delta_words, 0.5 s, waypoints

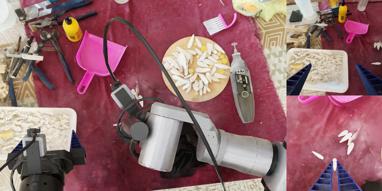R -18 1002 162, -24 92 31, 79 0 62, 10. L -218 921 110, -7 59 80, 100 3 7, 103. Camera 1028, 0 98 22, 100 0 0

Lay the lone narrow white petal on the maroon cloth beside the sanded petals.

R left 2 down 13 near 3 tipaway 0 close 3
